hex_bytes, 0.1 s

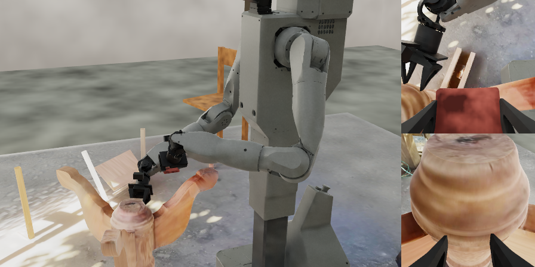R -267 969 1770, -8 41 -91, -100 -1 8, 44. L -123 794 1767, -19 77 61, 95 0 30, 61. Camera 1666, 0 34 94, 100 0 0

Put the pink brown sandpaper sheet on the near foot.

80080080080080080080A81C8AD80E8318117C45F2
